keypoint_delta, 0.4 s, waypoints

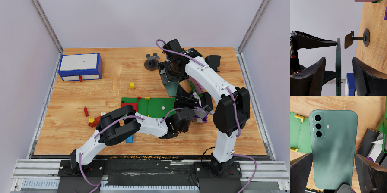R 110 782 564, -12 90 42, 96 0 28, 71. L 148 794 517, 25 6 97, 0 100 -6, 42. Camera 958, -2 85 52, 100 2 0

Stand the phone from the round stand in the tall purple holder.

R500500500539500511461500489 L499497500501504500500495500
